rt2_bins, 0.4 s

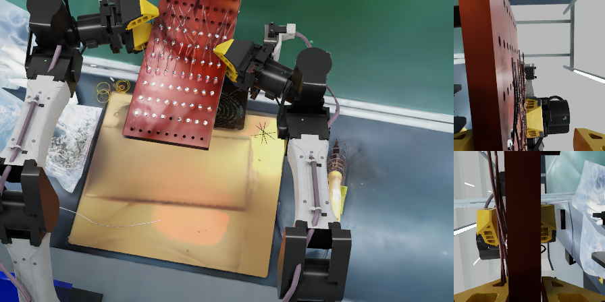R 548 -9 296, 32 95 -2, -5 0 -100, 13. L 583 122 312, 33 -94 0, 0 0 100, 51. Camera 95 -97 1102, 32 6 -95, 17 -99 0

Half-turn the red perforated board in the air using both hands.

0 129 129 127 127 130 127 255 105 141 126 127 126 149 114
